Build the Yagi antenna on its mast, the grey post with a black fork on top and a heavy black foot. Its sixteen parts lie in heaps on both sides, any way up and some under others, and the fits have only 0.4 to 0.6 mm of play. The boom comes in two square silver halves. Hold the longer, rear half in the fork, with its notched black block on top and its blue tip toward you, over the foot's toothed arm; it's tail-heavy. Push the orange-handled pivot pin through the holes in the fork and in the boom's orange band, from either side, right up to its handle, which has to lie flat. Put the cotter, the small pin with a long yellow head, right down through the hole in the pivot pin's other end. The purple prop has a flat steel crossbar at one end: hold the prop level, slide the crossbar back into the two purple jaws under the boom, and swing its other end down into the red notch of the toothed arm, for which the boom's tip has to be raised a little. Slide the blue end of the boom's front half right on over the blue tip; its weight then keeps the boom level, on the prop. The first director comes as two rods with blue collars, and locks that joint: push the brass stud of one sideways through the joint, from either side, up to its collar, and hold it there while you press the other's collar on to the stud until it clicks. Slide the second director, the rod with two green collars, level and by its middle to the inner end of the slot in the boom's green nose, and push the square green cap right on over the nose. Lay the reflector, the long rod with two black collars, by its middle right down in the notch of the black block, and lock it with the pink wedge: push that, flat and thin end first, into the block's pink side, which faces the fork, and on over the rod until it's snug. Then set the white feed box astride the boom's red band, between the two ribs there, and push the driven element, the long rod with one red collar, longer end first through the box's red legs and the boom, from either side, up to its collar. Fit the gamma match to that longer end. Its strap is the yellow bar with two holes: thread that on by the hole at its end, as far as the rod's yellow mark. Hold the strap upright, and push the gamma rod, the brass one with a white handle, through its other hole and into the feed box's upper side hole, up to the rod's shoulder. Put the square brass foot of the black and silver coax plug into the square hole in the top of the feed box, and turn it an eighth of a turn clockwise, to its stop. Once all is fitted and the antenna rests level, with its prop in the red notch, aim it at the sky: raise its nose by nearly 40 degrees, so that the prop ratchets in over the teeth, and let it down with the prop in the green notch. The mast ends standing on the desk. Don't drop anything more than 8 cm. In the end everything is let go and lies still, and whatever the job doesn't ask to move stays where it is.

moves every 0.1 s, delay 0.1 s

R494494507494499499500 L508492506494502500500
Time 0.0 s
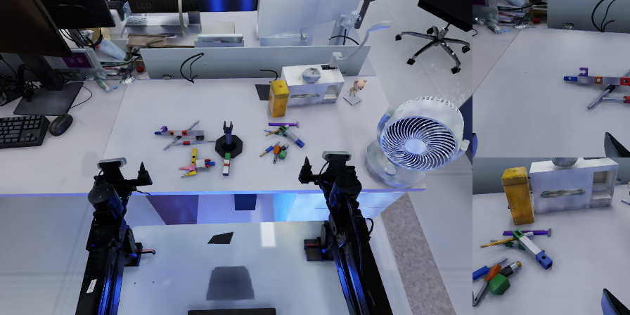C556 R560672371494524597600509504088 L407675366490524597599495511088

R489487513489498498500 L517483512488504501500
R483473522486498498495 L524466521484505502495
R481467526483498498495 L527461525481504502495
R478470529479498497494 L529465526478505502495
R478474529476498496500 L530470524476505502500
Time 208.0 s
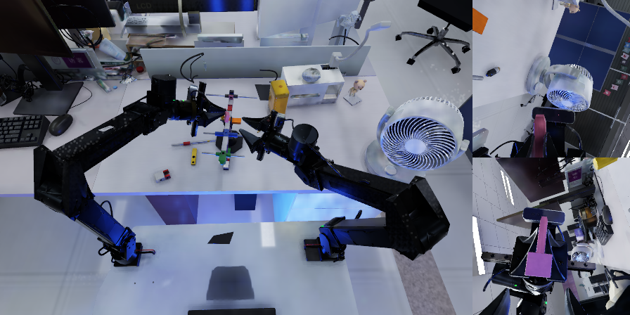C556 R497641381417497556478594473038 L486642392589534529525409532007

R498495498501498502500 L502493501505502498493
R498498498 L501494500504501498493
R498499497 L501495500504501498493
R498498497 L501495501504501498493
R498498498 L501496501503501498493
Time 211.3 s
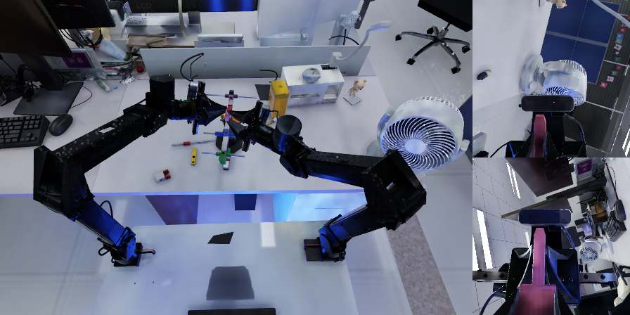C556 R486639386416495554477594474023 L486641393590531530523406527007

L500501500499500500515
L500501500499500501512
hold
hold
L499502502
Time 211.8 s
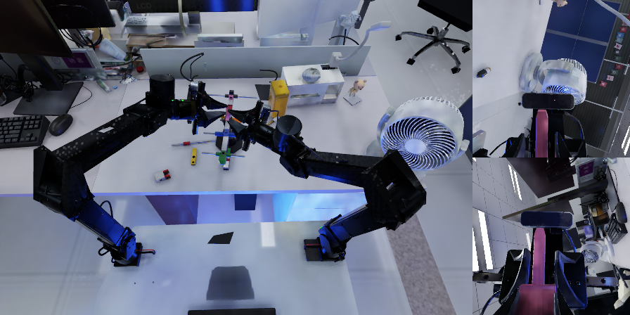C556 R486639387417494555477594475023 L487640392591531529523407528021

L499501502
L492498499
L485497496
L482495495
L490497495
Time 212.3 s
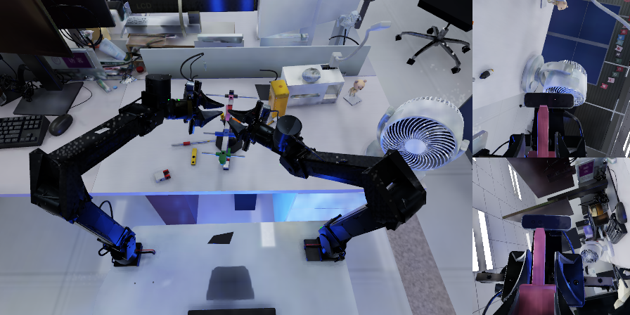C556 R486639387416494555477594475023 L482639392590531530523407527021

L492499495
L492499494
L491498495
L492498495
L492499496
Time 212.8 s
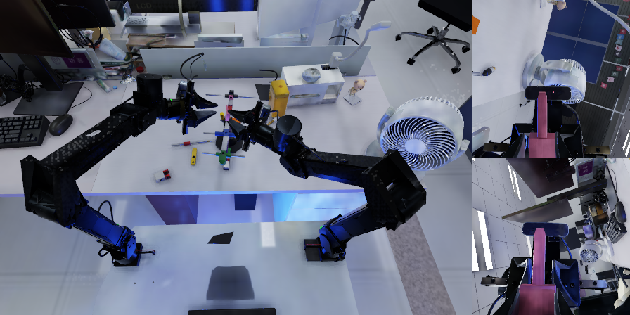C556 R486639387416494555477594474023 L479638390590531530523407527021

L492499496
L493499496
L496499496
L498500497
L499501498
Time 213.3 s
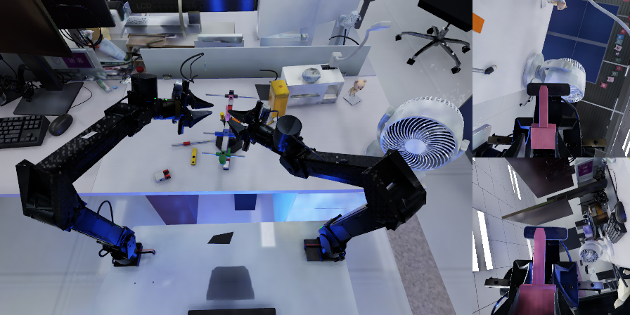C556 R486639387416494554477594474023 L477637390590531530523407528021

L499501498
L499501498
L499501498
hold
hold
hold
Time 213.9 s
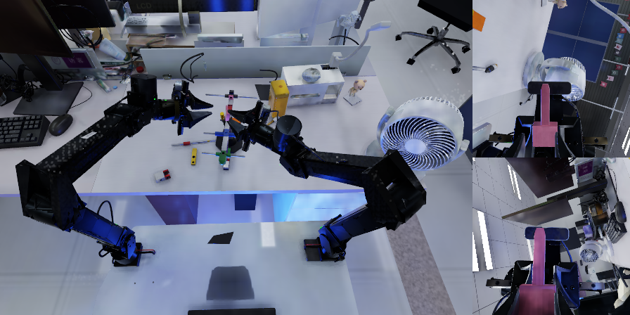C556 R486639387416494554477594474023 L476637389590531529523407528021

hold
R499505507500499490490 L498505505509501502500
R499511514500497480490 L496510511517501505500
R499515520500497472490 L493514518527501507500
R499520522501497468490 L492517522532501508500
R500524522500496465490 L491519525534501509500
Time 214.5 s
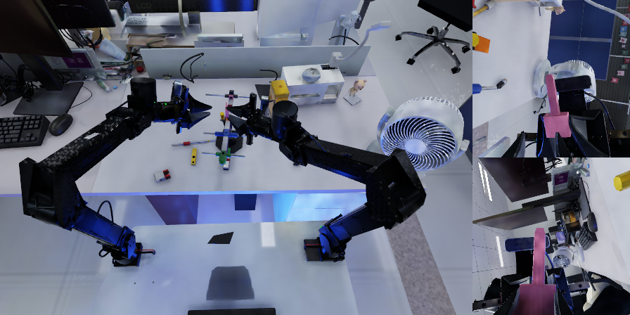C556 R485643393417518552506597475023 L474643393589530535531405502021

R502525522500495463490 L492517525536501509500
R503524522500495462490 L491516525536501509500
R505525522500495461490 L491516524536501509500
R505525521500495461490 L491516524536501510500
R506525521500494461490 L491515524536501510500
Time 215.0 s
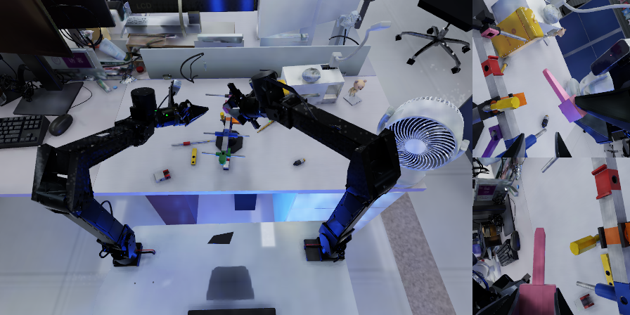C556 R484652405436561546558578478023 L469652403586523545544422456021

R507523521500494461490 L491515524537501509500
R508522521500494461490 L491515523537501509500
R509521519500494461490 L492514521536501509500
R510520517500495461490 L491513520536501509500
R511518514499495466490 L492512518534501509500
